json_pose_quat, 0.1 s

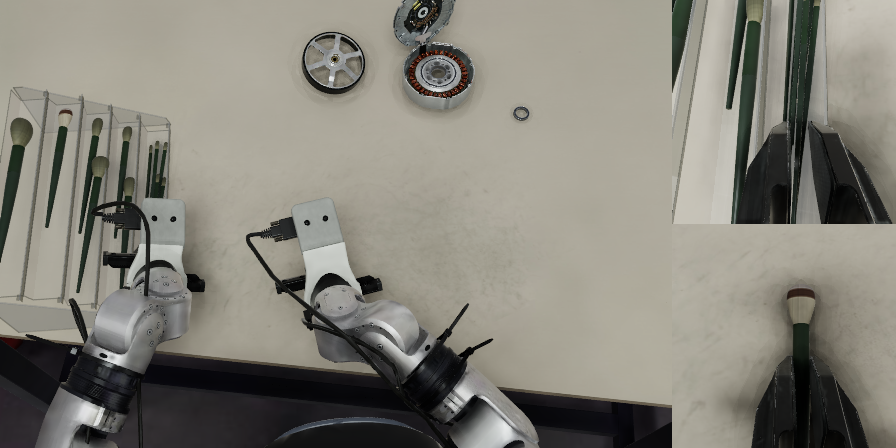R 364 18 11, 74 13 -67, 18 -98 1, 10. L 386 219 25, 70 24 -67, 2 -95 -32, 11. Camera 0 4 849, 44 -1 -90, -7 -100 -2
{"right": {"position": [0.364, 0.018, 0.011], "rotation": [0.033, -0.909, -0.084, -0.407], "gripper": 0.010}, "left": {"position": [0.386, 0.219, 0.025], "rotation": [0.153, -0.913, 0.053, -0.373], "gripper": 0.011}}

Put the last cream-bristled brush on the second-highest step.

{"right": {"gripper": 0.000}, "left": {"rotation": [0.153, -0.914, 0.054, -0.373], "gripper": 0.010}}
